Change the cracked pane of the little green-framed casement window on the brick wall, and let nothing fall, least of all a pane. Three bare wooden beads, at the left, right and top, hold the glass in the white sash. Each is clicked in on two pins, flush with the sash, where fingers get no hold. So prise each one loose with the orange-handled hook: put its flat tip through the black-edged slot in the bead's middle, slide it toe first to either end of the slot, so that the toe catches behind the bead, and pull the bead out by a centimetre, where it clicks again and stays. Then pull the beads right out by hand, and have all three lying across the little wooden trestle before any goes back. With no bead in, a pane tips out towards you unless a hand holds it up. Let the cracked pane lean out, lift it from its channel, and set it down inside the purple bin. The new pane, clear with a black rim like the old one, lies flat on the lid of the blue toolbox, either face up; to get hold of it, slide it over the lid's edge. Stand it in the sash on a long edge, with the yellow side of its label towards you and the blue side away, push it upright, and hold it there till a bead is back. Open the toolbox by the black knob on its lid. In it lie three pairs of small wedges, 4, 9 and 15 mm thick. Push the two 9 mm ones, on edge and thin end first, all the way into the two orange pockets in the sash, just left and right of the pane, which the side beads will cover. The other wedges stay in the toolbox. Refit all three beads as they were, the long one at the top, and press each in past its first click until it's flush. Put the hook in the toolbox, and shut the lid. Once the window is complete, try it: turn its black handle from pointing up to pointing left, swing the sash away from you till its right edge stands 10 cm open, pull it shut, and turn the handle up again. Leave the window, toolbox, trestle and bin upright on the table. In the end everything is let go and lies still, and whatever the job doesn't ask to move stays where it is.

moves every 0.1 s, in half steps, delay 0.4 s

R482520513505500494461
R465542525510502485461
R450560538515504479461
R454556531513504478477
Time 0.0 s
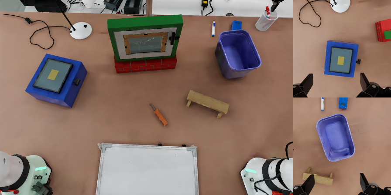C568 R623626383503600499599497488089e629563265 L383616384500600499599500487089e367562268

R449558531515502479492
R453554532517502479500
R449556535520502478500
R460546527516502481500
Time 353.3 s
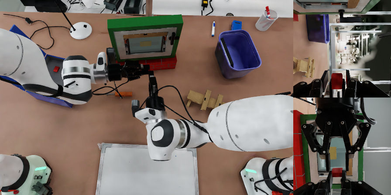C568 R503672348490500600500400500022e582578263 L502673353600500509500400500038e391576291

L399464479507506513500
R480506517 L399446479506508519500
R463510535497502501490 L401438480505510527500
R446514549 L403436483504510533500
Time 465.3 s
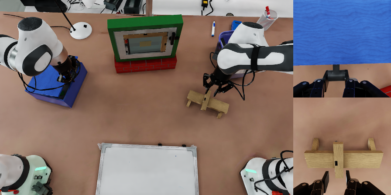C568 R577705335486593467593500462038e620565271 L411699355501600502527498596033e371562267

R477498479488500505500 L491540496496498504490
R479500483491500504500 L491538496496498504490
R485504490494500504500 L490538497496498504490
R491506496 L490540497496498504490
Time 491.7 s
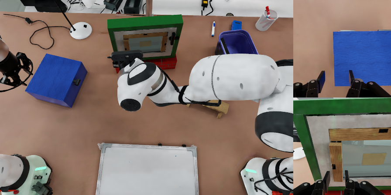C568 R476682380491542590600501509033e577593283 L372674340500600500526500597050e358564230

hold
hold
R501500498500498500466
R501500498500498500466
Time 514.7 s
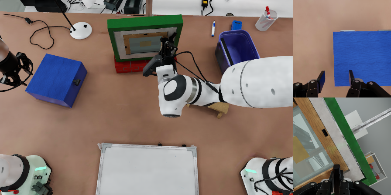C568 R520665387497499600551414501014e589578275 L372674341500600500526500597050e358564230

R518492478492494552490
R518494478492494552490
R518496478490494551490
R518496478490494551490
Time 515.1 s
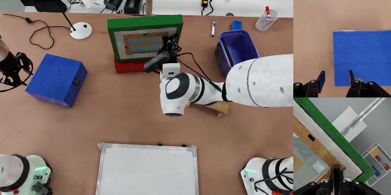C568 R521663387497501600571430503014e592576274 L372674341500600500526500597050e358564230

R518498478490494551490
R518498478490494551490
R518500478492492552490
R520500478492492552490
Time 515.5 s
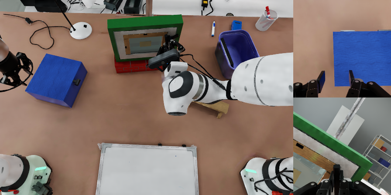C568 R523662387496502600586449504014e594574273 L372674341500600500526500597050e358564230

R520502478492492552490
R520502478489494553490
R520504478489494553490
R518506478489494553490
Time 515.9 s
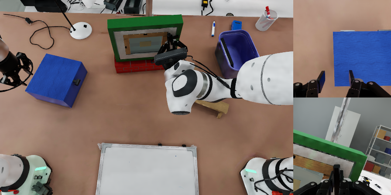C568 R525661387494502600596472506014e596573273 L372674341500600500526500597050e358564230

R513506478490494538490
R509506478493494523490
R506506479494494513490
R506506479493496510490
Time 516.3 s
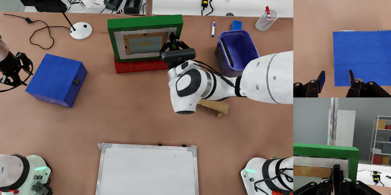C568 R527661388493502600600497507014e598572273 L372674341500600500526500597050e358564230

R506506479494496508490
R506506479494496508490
R506506479495496506490
R506506479496498504490
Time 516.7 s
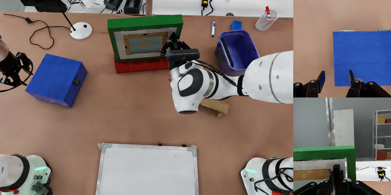C568 R527661388492502600600503508014e599572273 L372674341500600500526500597050e358564230

R506506479
R506506479
R506506479
R506506479497500501525
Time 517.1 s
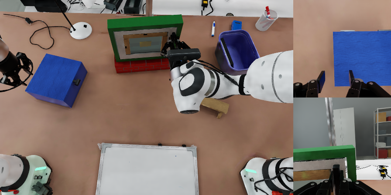C568 R527661387490504599599506510014e600571272 L372674341500600500526500597050e358564230

R506506479497500501525
R506506479497500501525
R507506481498500499517
R507508490499500497505
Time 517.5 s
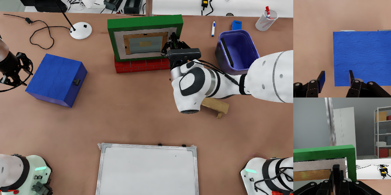C568 R527661387490504599599507510014e600571272 L372674341500600500526500597050e358564230

R505510498
R501508503
R497506505
R497504505
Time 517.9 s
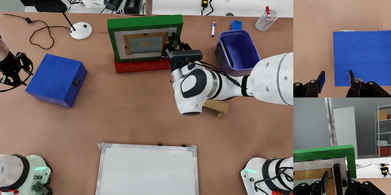C568 R528660384489505599599508511039e601570271 L372674341500600500526500597050e358564230

R497504505
R497504505
R497504505
R497504505
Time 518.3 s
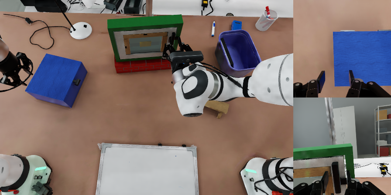C568 R529661384489505599599508511040e602570271 L372674341500600500526500597050e358564230

R497504505
R499502475
R499498444502502496500
R500496437
R507494419501500494500
R513488415501500494500
R522482415499500493500
R522478433
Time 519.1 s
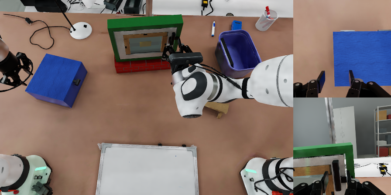C568 R528662381490504599599507510040e601570270 L372674341500600500526500597050e358564230

R523476440
R523476449
R522480451
R519482453
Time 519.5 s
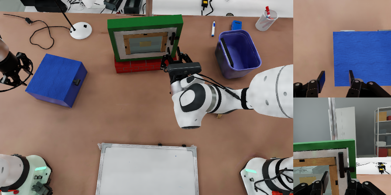C568 R527663371489505599599504510040e601569267 L372674341500600500526500597050e358564230

R517484457502502496500
R517484462
R516484463
R516484463
